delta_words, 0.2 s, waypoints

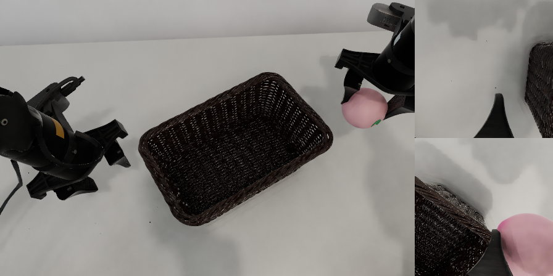R 222 450 314, -9 99 9, 91 12 -40, 55. L -174 467 216, 22 96 18, 82 -28 50, 54. Camera 606, -4 87 50, 100 5 0

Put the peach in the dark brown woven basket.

R left 2 up 1 ccw 1 close 6 L right 0 tipaway 0 open 1
